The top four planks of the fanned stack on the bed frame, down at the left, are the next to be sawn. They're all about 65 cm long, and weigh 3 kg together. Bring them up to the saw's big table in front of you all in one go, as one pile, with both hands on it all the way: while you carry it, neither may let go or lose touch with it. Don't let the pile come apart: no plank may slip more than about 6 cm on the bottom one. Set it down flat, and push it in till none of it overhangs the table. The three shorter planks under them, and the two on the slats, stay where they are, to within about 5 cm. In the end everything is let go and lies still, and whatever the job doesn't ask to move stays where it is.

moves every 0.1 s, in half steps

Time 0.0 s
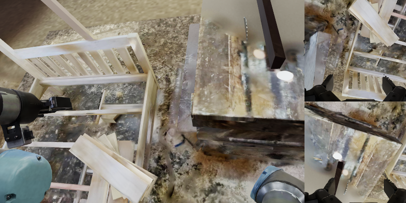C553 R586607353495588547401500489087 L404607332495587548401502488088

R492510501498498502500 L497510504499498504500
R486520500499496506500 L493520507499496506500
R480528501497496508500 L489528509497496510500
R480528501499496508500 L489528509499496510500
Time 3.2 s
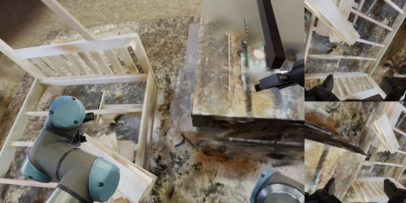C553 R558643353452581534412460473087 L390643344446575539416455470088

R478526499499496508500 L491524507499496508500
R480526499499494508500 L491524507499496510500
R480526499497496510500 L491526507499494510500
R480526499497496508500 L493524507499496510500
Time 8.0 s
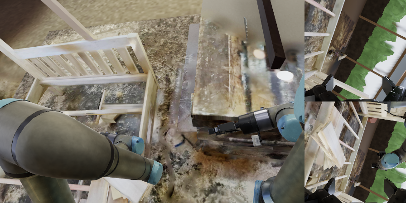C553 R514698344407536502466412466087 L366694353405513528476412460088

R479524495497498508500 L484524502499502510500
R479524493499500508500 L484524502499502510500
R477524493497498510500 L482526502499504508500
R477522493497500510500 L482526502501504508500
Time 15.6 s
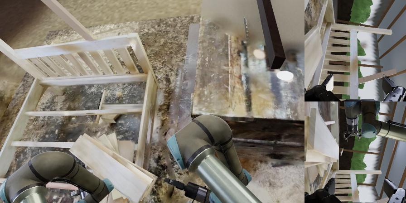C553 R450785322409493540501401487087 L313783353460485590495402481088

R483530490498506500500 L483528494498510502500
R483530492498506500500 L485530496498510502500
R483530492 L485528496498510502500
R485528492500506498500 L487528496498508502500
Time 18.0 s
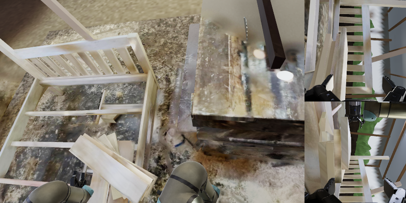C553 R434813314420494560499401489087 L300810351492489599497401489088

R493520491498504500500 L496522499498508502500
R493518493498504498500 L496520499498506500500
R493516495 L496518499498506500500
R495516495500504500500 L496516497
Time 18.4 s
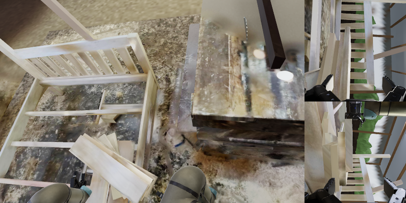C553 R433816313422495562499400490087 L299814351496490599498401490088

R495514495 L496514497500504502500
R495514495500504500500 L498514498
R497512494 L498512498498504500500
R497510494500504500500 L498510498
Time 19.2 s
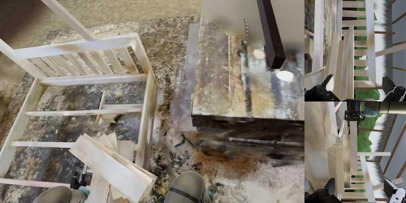C553 R431819312424495564499400490087 L298817351500491600498400491088

R499506496 L498508498
R499506496 L500506498
R499508496498502498500 L498506498
R498508498 L500508498500502500500
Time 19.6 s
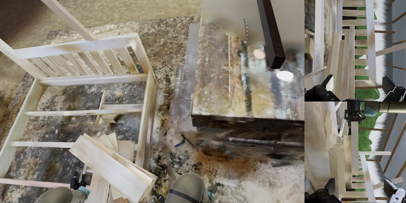C553 R431820311424495565498400491087 L298818351501491600498400491088

R498508498 L498508498
R496502499 L500508498
R498504498500502502500 L500506498498502500500
R499506496 L500506498
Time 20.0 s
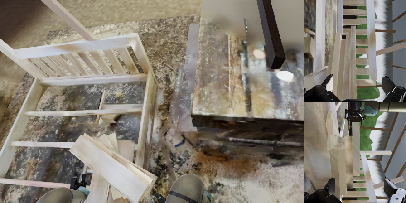C553 R430820311425495566499400491087 L298819351502491600498400491088

R500508498 L498506498
R499506496 L498506498
R500506498 L500506498
R500504498 L500504498
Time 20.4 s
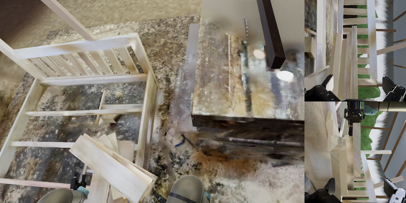C553 R430821311425495566499400491087 L298819350502491600498400491088

hold
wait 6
R499504504 L501506506
R495510509 L504510512
R490514515 L505516522500502500500
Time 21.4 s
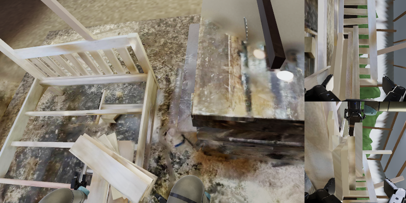C553 R429823311425495566499400491087 L298821351502491600498400491088

R486516518500502498500 L505518526
R484516518 L506518528
R484516520 L506518528
R484514520 L506516529
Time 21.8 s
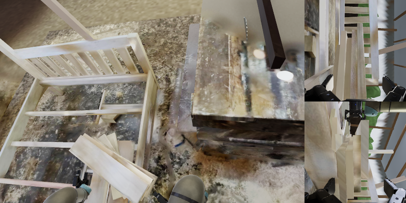C553 R427825315426496567498400491087 L298824356503491600498400491088

R482512520502500498500 L504516530502500500500
R482508520 L506512529
R481506521 L504510532
R479504523 L504508534500502498500
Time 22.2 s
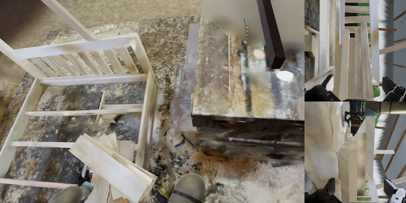C553 R423827318426496567497400491087 L299826361503491599498400491088

R481504521 L504508532
R481502521 L504504532
R481500521 L502500532
R477500521 L500496534
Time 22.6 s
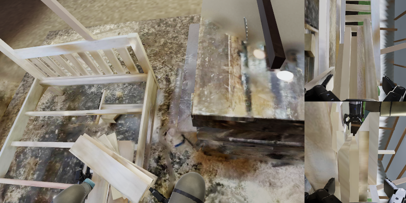C553 R420827322426496567497400491087 L300827367504491599497400491088

R479500521 L502496532
R479500521 L502496534
R481498521 L502498534
R479498521 L500498534
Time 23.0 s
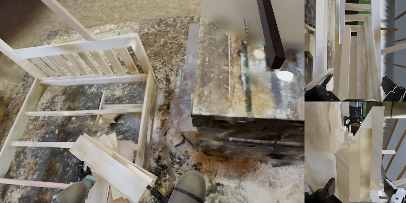C553 R416827325426496567497400491087 L300826372504491599497400491088

R481498521 L502498532
R482498518 L502496528
R486500516 L503498526
R487498512 L503496520
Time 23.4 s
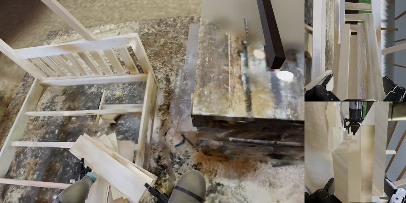C553 R413827328426496567497400491087 L300826377504491599497400491088

R489496509 L502496516
R493494507 L501494510
R493492507 L498490512
R493492507502500500460 L497490508502500500460
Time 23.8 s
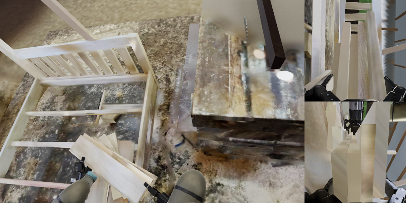C553 R412827329426496567497400491086 L300826378504491600497400491087

R495494505502500500460 L497492506502500500460
R497494504502500500460 L497492504502500500460
R499492504500500502460 L499496504500500502460
R497492504500500502460 L499496504500500502460
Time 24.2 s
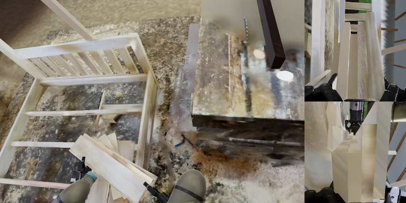C553 R412827329426496567496401490074 L300826379504491599496401491074

R497492504500500502460 L497494504500500502460
R496490502 L497490504
R496488502 L496488502
R494482503 L496482502
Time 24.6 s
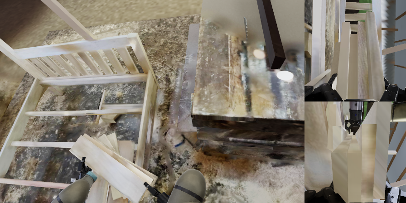C553 R412827329426497567496401491074 L301826378504491600496400491074

R492476503 L495476505
R492466503 L493466505
R490458501 L493458505
R490454501 L493454505
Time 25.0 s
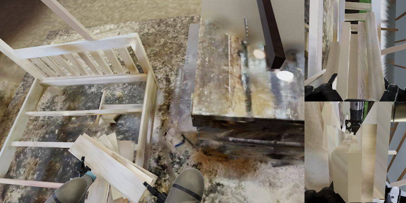C553 R412823328426497567496401491074 L301822378504491600496400491074

R490452501 L491452505
R490454501 L493454505
R490454501 L492452503
R490466501 L493466505
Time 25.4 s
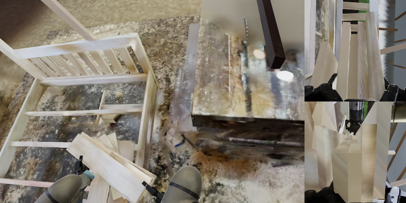C553 R412818328426497567496401491074 L301817377504491600496400491074

R490478503 L493478505
R490488503 L493488507
R493488505 L493490505
R493488505 L495490505
R492488503 L495490505
R492488503 L495490505
R493488505 L495490505
R493488505 L495490505
R493488505 L495490505
R492488503 L495492505
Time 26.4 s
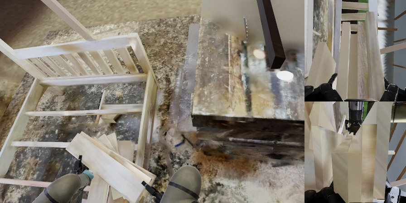C553 R412816328426497567496401491074 L300815378504491599497400491074

R494490503 L495492505
R496492502 L496496502
R496494502 L498496502
R496494502 L498498502
R496494502 L498498502
R496494502
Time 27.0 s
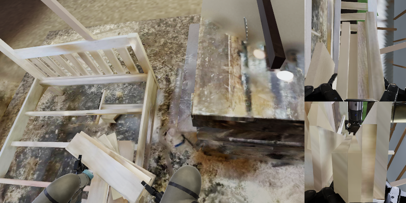C553 R411816328426496567497401490074 L300814378504490599497400491074

R498494502
R498494502
R498496502
R498496502
R498496502
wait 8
R502494502 L502496502
R504488501 L506492503
R508480501500502500490 L513484506
R510474501 L515476510500502500490
R512472500500504502490 L518472512
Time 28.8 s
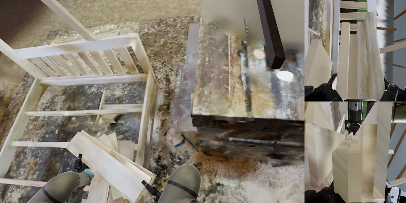C553 R413813328426496567496401491074 L302812379504491599497400491074

R512472498 L520472512500504500490
R512472500500504502490 L520472512
R512470500500504500490 L520474512500504500490
R512472500 L520472514
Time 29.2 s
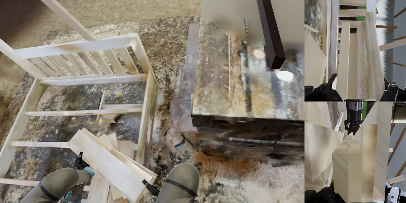C553 R415808328428496569497400491074 L306807381506491599497400491074

R512472500500504500490 L520474512500504500490
R512474500 L520474512
R512474500500504502490 L520476512500504500490
R514474498 L522474511
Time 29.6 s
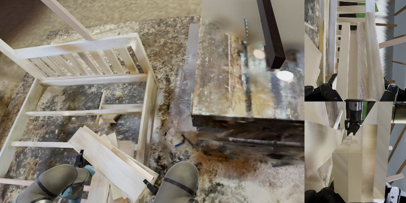C553 R418804328429496570496400491074 L309803383508491599497400491074

R514474500500504502490 L522474511500504500490
R514472500 L522474511500504500490
R512472500500504500490 L520474514
R512472500 L522474513500504500490
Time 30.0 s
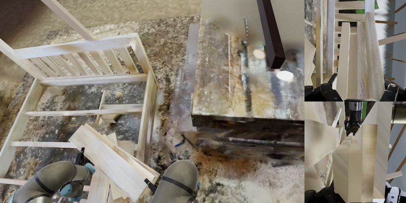C553 R420800327430496571497400491074 L313799385510491599496400491074

R512474500500504500490 L520474512
R512476498500504502490 L520476512500504502490
R512474500 L522474511
R512474498500504502490 L522474511500506502490
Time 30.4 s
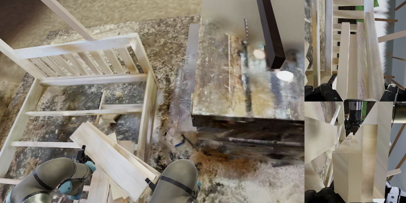C553 R423796327432496573497400491074 L317794387512491599497400491074

R512472500 L522472511
R512472500500504500490 L522474511
R514474500 L522476511498504500490
R512474500500504500490 L522476511
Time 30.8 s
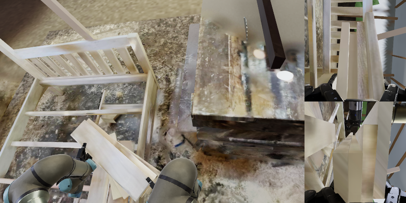C553 R426792327433496574496400492074 L321790389515491599497400492074

R512476498500504502490 L522478511
R514476500 L522476511500504500490
R512474498500504502490 L522476513
R512472498 L522474513
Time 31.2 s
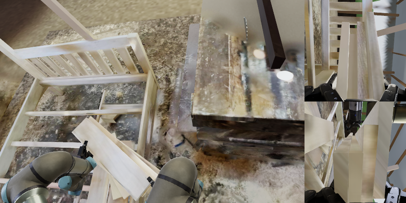C553 R428788327435496576497400492074 L324786391517492598497400492074

R512472500500506500490 L522474513500504500490
R512474498 L524476511
R512474498500504500490 L522476511
R514476498500504500490 L524476511500504500490
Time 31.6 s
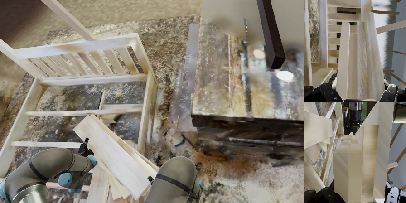C553 R430783326437496578496400492074 L328782393519492598497400492074

R512476498 L522476511
R512476498500504502490 L524476511500506500490
R512476498 L524476511
R512476498500504502490 L524476511500504500490
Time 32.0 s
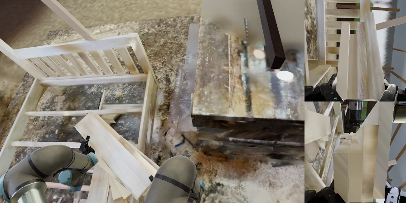C553 R433780326438496579496400492074 L332778395521492597497400492074

R512474498 L524476511500504500490
R512474498500506500490 L522476511
R512474498 L524478511498504500490
R512476498500506500490 L522476511498504500490
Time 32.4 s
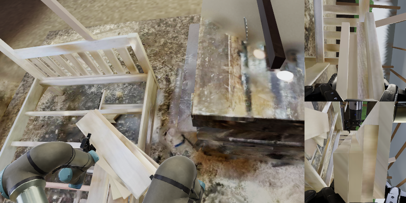C553 R435776326441496580496400492074 L336774396523492597497400492074

R512476498 L524478511
R514476498500504502490 L524478511500504500490
R512476498 L524478511500504500490
R512476498500504502490 L524476511
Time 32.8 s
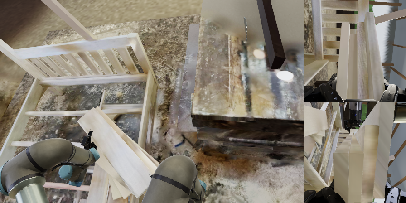C553 R437772325442496582497400492074 L340770399526492596497400493074

R512474498500504500490 L524476511500504500490
R512474498500506500490 L524476511500504500490
R512476498 L524476511500506500490
R512478498500504500490 L524476511
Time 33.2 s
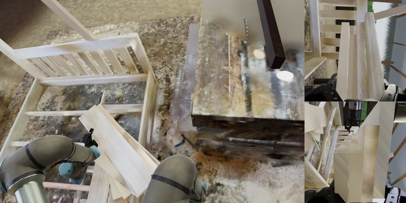C553 R440768325445496583496400493074 L344766401528492596497400493074

R512478498498504500490 L526478511500506500490
R512478498 L524478511
R512478496500504502490 L524478511498506500490
R512476498500504502490 L526478511
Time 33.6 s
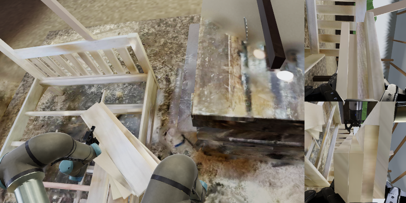C553 R442764325447496584497400493074 L348762403531493595497400493075

R512476498 L524478511498504500490
R512476498500504500490 L523478509
R512476496 L526478511500504500490
R512476498500506500490 L524478511500504500490
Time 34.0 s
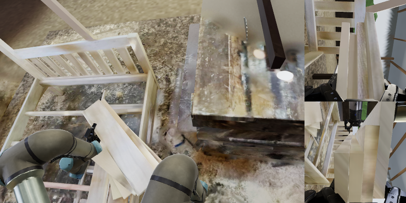C553 R444760324449496586497400493074 L352758405532493594497400494075

R512476498 L526480511500506500490
R510478499500506500490 L524478511
R512478498 L526478511500506500490
R512478498500504502490 L524476511
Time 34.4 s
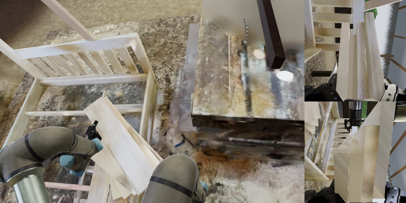C553 R446757324451496587496400493074 L356755406535493594497400494075

R512476498498504500490 L525478509498506500490
R512476498 L526478511
R510476499500504500490 L526478511498504500490
R512480498500504500490 L526480511500504500490
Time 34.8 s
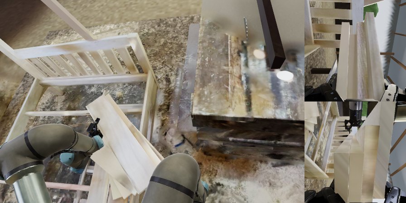C553 R448753324453497588496400494074 L361751409537494593497400494075

R510478499 L523478509500504500490
R512478498500504500490 L525480509500504500490
R512478498500504502490 L526478511500504500490
R512478498 L526480511500506500490
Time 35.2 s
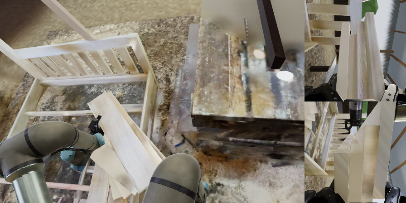C553 R450749324455496589496400494074 L365747411540493592497400494075

R510476499500504502490 L525480509
R510476499500504502490 L525478509498504500490
R510476499500506500490 L526478511498504500490
R510478499 L526480511
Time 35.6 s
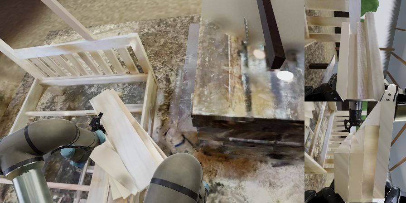C553 R452745323458496591497400494074 L369743413542494591497400495075

R510478499500504500490 L525482509500506500490
R512480498500504500490 L527480509
R512478498 L528480511500506500490
R512478498498504502490 L528478511
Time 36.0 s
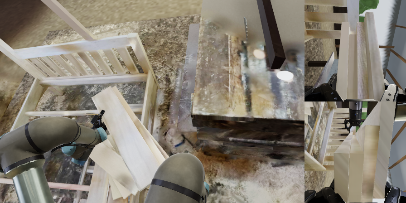C553 R454742323460496591497400495074 L374740414544494589497400495075

R510478499498504502490 L526480511498506500490
R512478500500506502490 L525480509
R510478501 L526480511500506500490
R512478500500504500490 L525480509
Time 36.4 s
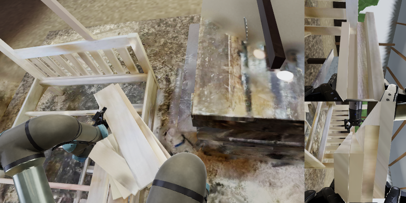C553 R457738323462496593497400495074 L378736416547494588497400495075

R510478499 L525482509500504500490
R510478501498504500490 L528478511500504502490
R510480499500504500490 L528480511498506502490
R510478501500506500490 L528480511
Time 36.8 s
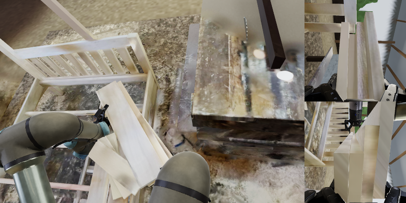C553 R458735323465497593497400496074 L382733418549495587498400495075

R512478498 L528482511498504500490
R512478500500504500490 L528480511500504500490
R512478498500504502490 L527480509
R510480501 L525480509500504500490
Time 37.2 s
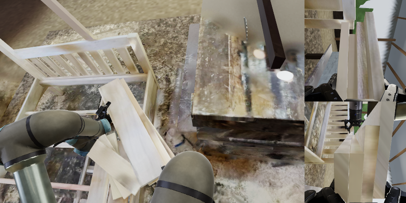C553 R461731323467497594497400496074 L387729420551495586498400496075

R510480501500504500490 L525482509500504500490
R510480501500504500490 L526482511498506500490
R512478502 L528480511
R512480500500504500490 L530480510498506500490
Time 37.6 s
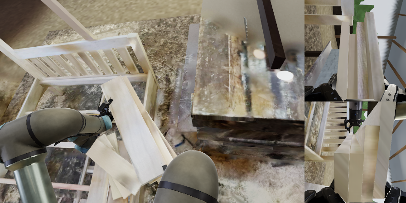C553 R463728323469497595497400496074 L391726422553496585498400496074

R512480500500504500490 L528482511
R512480502 L528482511500504500490
R512480502500504500490 L530482510500504500490
R510480503498504500490 L525482509500504500490
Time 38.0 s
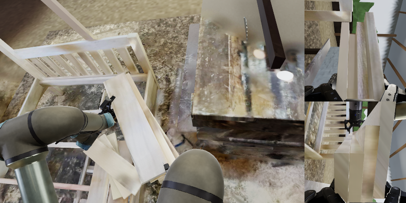C553 R465725324471497596497400496074 L395723424555496584498400496074

R510480503498506502490 L526482511500504500490
R512482500 L528484511500506500490
R512482502500504502490 L530482510
R512480502 L530482510498506500490
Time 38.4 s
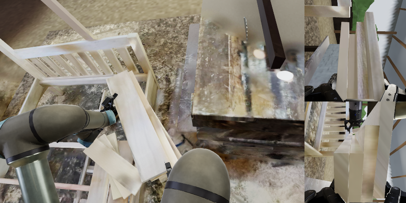C553 R467722324474497597497400497074 L400720426557496582498400496075

R513478504500504500490 L528480511
R512480502500504500490 L528482511498506500490
R512480502 L528482511
R512482502500504500490 L528484511
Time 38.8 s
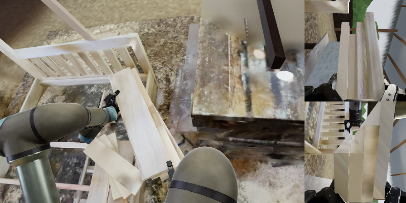C553 R469718324476497597497400497074 L405717428559496580498400497074

R512482502500504500490 L528484511500504500490
R513484504500506500490 L528484511
R512482502 L530482510500506500490
R515482504500504500490 L530482510
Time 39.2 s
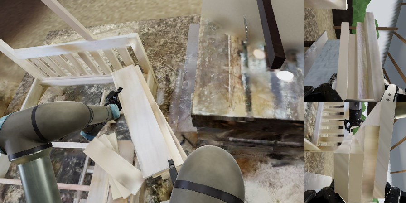C553 R471715325479498598497400497074 L410714430561496579498400497075

R513482504500504500490 L530484510500506500490
R513482504 L528482511
R513482504500504502490 L530482510500506500490
R515482504 L528482511
